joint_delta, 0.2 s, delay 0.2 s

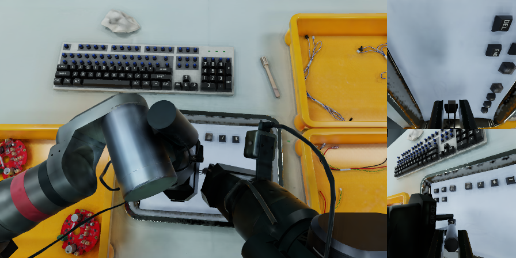R joints -31 -47 73 -141 15 72 16, 197 -38 135, 52 39 -76, -7 -87 -49, 14. L joints -36 28 -47 -115 33 88 -60, 204 11 64, -2 -27 -96, 100 -8 0, 16. Camera 139 4 604, 29 1 -96, 0 -100 -1

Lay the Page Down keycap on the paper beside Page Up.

R500484496473494512497486 L506505499511499484509484
